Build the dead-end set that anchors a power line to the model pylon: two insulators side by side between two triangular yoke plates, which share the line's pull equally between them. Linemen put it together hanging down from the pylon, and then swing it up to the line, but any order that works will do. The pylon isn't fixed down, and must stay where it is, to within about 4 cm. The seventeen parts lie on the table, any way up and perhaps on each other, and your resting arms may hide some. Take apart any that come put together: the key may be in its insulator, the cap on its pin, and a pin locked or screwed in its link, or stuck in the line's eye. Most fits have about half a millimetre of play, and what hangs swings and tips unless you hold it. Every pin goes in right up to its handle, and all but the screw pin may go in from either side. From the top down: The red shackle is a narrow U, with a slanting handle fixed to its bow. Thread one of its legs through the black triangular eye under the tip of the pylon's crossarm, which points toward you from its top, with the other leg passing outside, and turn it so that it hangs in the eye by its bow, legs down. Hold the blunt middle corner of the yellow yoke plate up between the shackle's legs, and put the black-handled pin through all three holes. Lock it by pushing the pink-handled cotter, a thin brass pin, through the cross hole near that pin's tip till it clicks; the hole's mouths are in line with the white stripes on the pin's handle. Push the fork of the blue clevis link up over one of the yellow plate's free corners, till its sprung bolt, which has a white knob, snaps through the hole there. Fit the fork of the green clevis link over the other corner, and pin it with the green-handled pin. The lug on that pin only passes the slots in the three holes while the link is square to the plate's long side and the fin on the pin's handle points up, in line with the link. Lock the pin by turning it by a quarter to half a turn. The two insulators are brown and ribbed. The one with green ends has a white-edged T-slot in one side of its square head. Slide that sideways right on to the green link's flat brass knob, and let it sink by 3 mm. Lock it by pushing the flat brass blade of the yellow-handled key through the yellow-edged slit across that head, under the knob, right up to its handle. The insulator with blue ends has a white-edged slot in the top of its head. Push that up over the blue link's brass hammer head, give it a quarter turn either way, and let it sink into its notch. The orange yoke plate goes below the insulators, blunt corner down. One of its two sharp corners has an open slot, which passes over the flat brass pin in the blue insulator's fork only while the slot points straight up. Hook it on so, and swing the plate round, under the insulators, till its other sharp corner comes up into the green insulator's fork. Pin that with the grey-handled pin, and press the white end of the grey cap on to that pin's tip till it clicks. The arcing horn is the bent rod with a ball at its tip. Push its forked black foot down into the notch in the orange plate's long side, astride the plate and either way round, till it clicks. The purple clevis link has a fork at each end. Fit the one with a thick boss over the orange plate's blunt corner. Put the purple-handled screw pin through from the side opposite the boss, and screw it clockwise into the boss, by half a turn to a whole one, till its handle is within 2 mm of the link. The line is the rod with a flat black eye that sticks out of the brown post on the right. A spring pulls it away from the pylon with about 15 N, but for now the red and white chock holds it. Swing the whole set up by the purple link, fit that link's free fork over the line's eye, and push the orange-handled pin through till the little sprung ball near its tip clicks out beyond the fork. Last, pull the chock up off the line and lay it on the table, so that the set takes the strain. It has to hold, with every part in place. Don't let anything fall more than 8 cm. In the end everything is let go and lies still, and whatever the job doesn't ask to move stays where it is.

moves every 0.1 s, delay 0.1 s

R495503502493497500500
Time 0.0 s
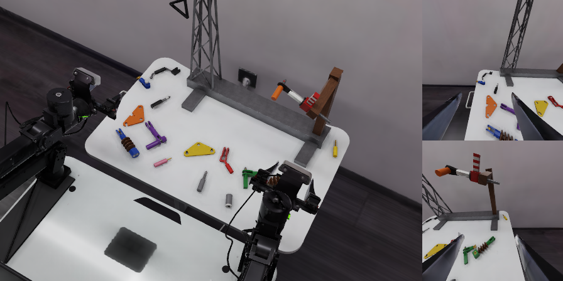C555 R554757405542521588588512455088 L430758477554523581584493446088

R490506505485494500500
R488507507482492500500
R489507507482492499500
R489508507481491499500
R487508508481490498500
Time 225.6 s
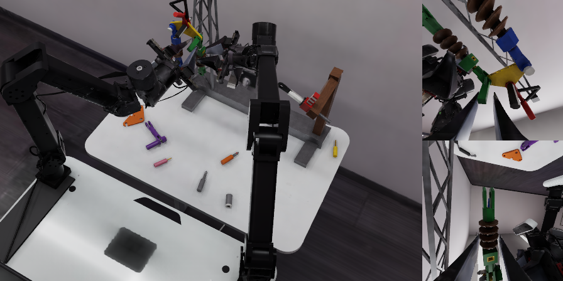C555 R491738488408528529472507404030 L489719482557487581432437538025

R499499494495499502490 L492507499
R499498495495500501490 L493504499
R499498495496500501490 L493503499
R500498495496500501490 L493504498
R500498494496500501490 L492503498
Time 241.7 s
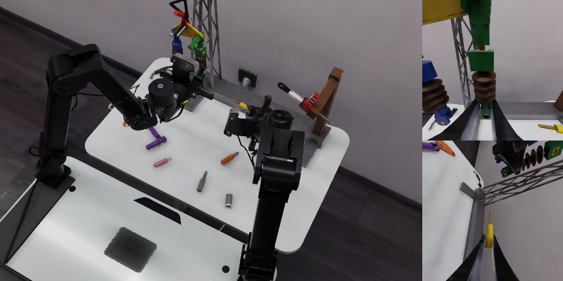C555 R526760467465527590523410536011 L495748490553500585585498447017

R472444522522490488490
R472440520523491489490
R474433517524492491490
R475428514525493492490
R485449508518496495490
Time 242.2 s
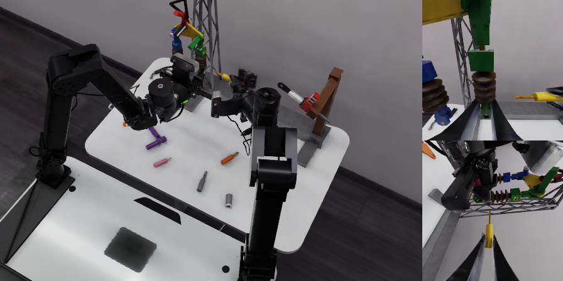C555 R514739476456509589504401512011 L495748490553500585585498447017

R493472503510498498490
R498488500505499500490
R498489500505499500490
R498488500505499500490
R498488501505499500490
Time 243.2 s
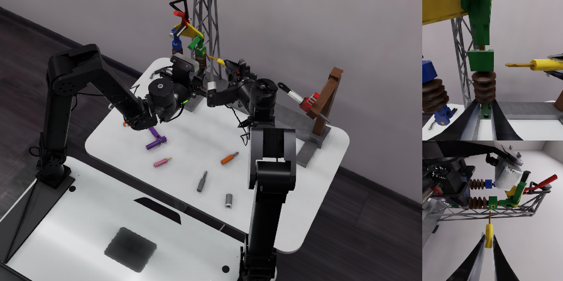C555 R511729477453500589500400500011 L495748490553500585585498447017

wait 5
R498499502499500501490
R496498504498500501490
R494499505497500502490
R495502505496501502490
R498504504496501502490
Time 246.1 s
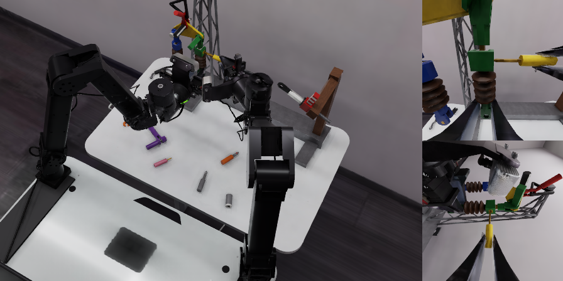C555 R508728480453501588503400503011 L495748490553500585585498447017

hold
hold
hold
R497500502
R495500503
R494500504
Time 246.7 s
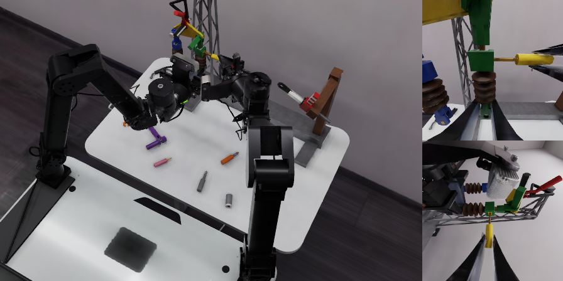C555 R507728480453501588503400503011 L495748490553500585585498447017

R494500504
R494500505
R494501505
R494500504
R494500504500499500490
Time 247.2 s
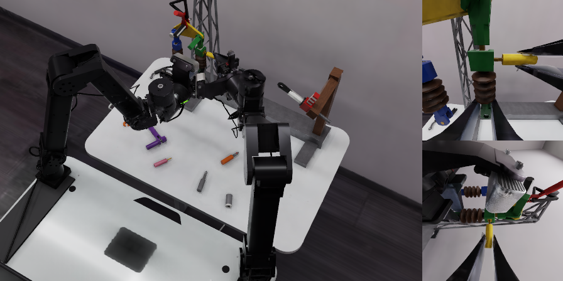C555 R504728482453501588503400503011 L495748490553500585585498447017

R494500505
R494500505
R497500503
hold
L502500498
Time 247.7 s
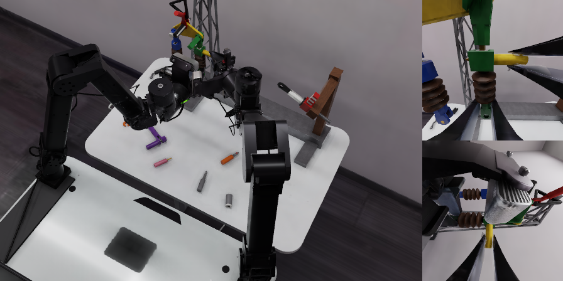C555 R501728484452501588503400503011 L495748490552500585585498448017

L502500498
L502500499
L502500499
L502500498
L502500498
L502500499
L502500499
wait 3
R500500500500500500515 L501500499500501500515
R500500500500500500515 L501500499500501500515
R499501499500500500512 L500500499500501500513
L492501507499495500500
L491501507499495500500
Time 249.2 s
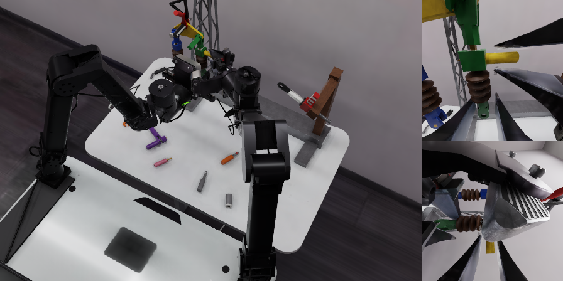C555 R501728484452501588503400503024 L497747488557500582582498443030

L493501505499496500500
L496501503
R515499496 L497497499
R530499493 L496494496
R527498494 L497495496
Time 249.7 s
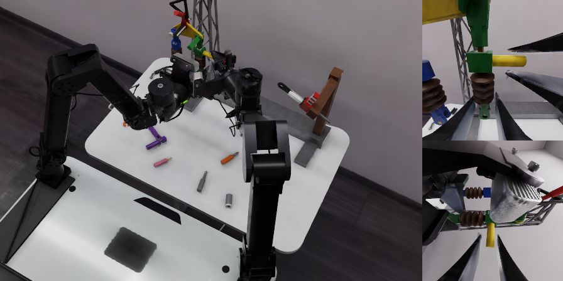C555 R504729484452502588503400504024 L495747489553500585585498447031

R506510493495497501500 L492496507501497500500
R489525491488494503500 L486496518501495500500
R490524493489496502500 L487496517501495500500
R492524492488496502500 L483495518501494500500
R491527491487496503500 L479495521501493500500
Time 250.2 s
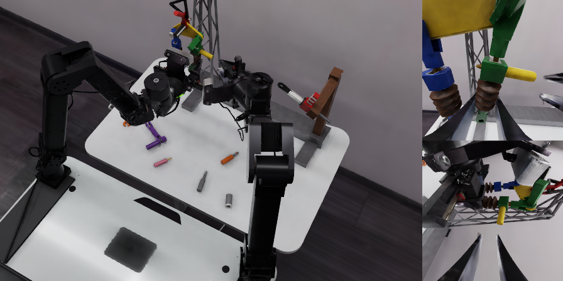C555 R508736481450510586504401514024 L490745494548499587587498452031

R490532489485496504500 L473494526501491500500
R489532488485496504500 L470494525500491500500
R488532487485496503500 L468495523500490500500
R488532486484496503500 L466494523500490499500
R491523489489496503500 L475495517500492499500
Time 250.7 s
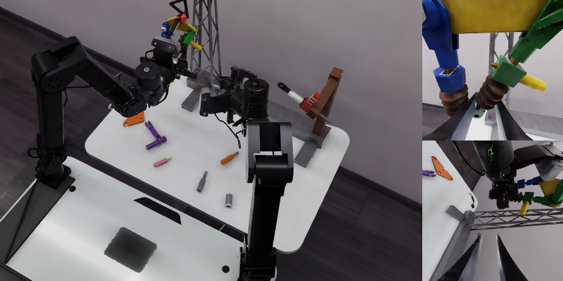C555 R504749477446525580508406534024 L478743505538499593593499462032

R491523488489497503500 L472493516499491498500
R490525486487497503500 L468493517499490498500
R488529484485496503500 L459492521499488497500
R491522488488497503500 L469494516500490497500
R491522486488497503500 L471493515500491497500
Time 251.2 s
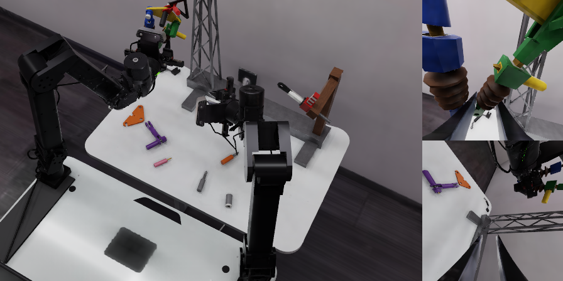C555 R500760472442538572510415552024 L464741513525501597597500475032

R489523483487496503500 L467490517500491496500
R487528480485496503500 L459488521500489496500
R490521485488497503500 L469489515500491495500
R490519484488497503500 L478485519501494495500
R489521481486496503500 L478480528502495495500
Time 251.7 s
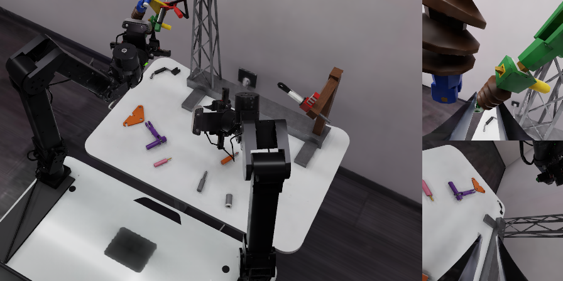C555 R497768466439547564511425565024 L455739519520502598598500480034

R486526477483496503500 L475474535502494495500
R490519482488497502500 L478482524501493495500
R490517482489497502500 L485483524502495496507
R489518480487497503500 L489478531503497496500
R487522475484496503500 L491472538505498496500
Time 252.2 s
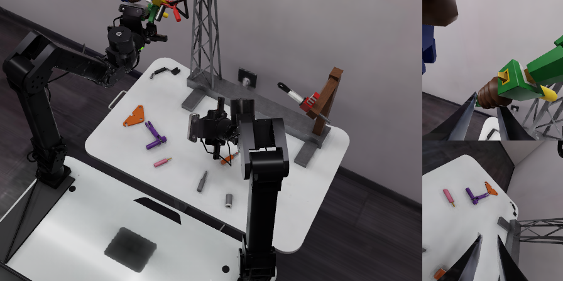C555 R493776460437555554510437577024 L455732528526500597597500474036

R490517481488497502500 L487478528504496495500
R489518477486497502500 L482485518503492495500
R486522472482497502500 L478488514502489495500
R487521473483497502500 L477488513502489494500
R486520470482497501500 L477488513502489494500
